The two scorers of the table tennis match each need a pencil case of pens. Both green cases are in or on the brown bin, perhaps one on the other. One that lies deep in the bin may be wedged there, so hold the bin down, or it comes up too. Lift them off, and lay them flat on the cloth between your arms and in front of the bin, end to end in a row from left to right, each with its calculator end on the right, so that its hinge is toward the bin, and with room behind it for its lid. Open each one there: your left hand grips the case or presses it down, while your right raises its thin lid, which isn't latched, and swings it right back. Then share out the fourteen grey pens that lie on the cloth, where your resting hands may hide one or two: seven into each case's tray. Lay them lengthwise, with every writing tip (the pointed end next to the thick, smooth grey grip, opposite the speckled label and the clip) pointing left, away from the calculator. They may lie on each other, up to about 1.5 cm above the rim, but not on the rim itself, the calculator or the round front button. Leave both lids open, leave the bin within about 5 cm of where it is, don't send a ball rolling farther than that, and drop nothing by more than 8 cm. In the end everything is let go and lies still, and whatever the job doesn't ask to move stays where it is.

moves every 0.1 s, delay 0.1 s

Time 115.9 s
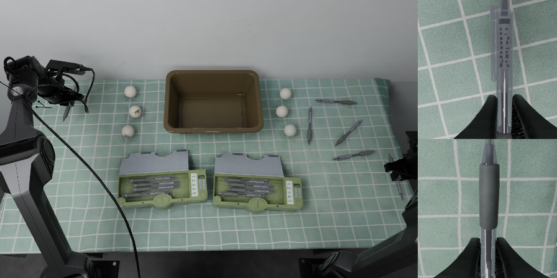C565 R638699309497600497600503501010 L393701370504597522598501480009

L500498499
hold
hold
hold
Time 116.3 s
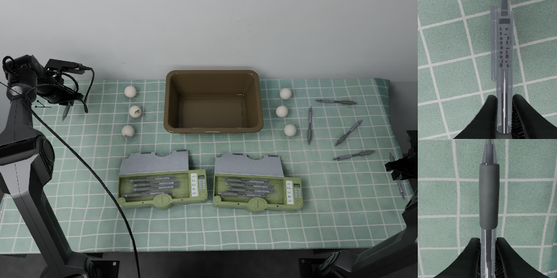C565 R638699309498600497600502501010 L393700369504597522598501480010

R486500499500494500491 L509500491500505500500
R472500499500489500491 L518501482500510500500
R460502499500484500491 L524501477500514501491
R456504499500482500491 L527500480502516501491
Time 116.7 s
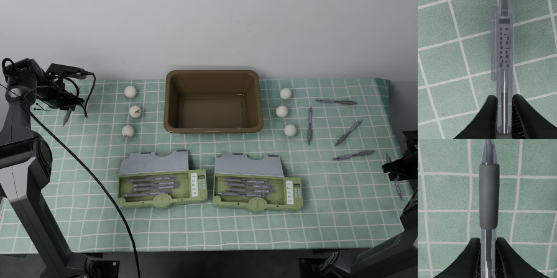C565 R633698308497600497600503506010 L396701364506598519597499476010

R457504500500481499491 L529500481502517501504
R457503500500482499491 L529500480502518501500
R457503500501482500491 L529501480502518501490
R458503500501482500491 L529501480502518501491
